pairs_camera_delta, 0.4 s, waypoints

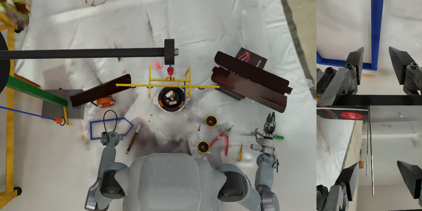R 702 54 1340, 22 -96 17, -10 -19 -98, 56. L -406 237 1570, -43 11 90, 13 99 -6, 35. Camera 1591, -6 -19 -98

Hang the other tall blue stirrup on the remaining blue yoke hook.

R: position x=+0 y=+0 z=+0 grip=+1 | L: position x=-4 y=+1 z=+13 rotation rx=+0.2 ry=+0.5 rz=-0.1 grip=-8
